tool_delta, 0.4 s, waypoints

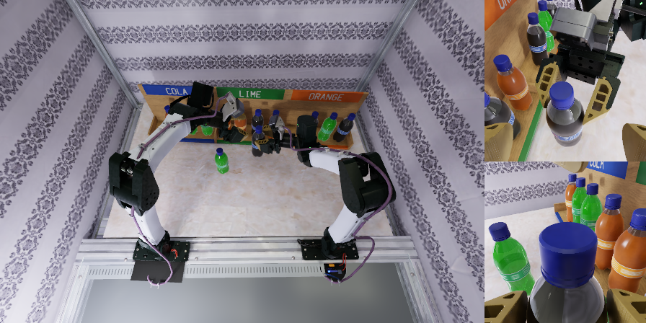R 59 678 493, -94 19 30, 31 6 95, 54. L -1 601 487, 89 44 9, 11 -3 -99, 76. Camera 848, -1 87 49, 100 1 0

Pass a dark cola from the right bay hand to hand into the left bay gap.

R514491500506504494459 L500500500500500500499
